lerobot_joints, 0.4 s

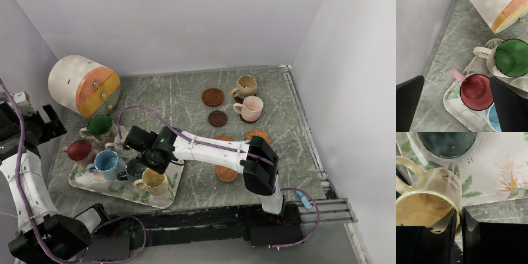R joints 68 111 98 -53 2 4, 167 95 143, 18 37 -91, 89 -46 -1, 6. L joints 31 64 65 -38 7 6, 283 455 258, 75 30 -59, 37 -93 0, 91. Camera -140 -40 909, 50 -2 -87, -7 -100 -2
{"right_j1.pos": 67.7, "right_j2.pos": 111.0, "right_j3.pos": 98.3, "right_j4.pos": -53.4, "right_j5.pos": 1.5, "right_j6.pos": 4.4, "right_grip.pos": 7, "left_j1.pos": 30.9, "left_j2.pos": 63.6, "left_j3.pos": 65.1, "left_j4.pos": -38.3, "left_j5.pos": 7.1, "left_j6.pos": 6.4, "left_grip.pos": 98}

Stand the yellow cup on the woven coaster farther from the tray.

{"right_j1.pos": 61.0, "right_j2.pos": 99.2, "right_j3.pos": 90.7, "right_j4.pos": -58.3, "right_j5.pos": 3.6, "right_j6.pos": 8.6, "right_grip.pos": 0, "left_j1.pos": 30.9, "left_j2.pos": 63.6, "left_j3.pos": 65.1, "left_j4.pos": -38.3, "left_j5.pos": 7.1, "left_j6.pos": 6.4, "left_grip.pos": 99}
